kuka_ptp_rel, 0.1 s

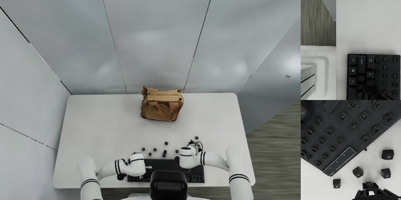R joints 55 106 -156 -78 -150 -84 129, 357 -212 18, 36 -35 -86, 70 71 0, 16. L joints -38 -105 141 105 137 93 12, 197 119 37, 0 0 -100, 100 1 0, 14. Camera 67 53 1246, 43 2 -90, 2 -100 -1

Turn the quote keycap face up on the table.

R: PTP_REL {A1 -1.00, A2 -1.42, A3 0.83, A4 -2.05, A5 -0.15, A6 0.39, A7 1.30}
R: GRIP(0.4)
L: GRIP(27.0)
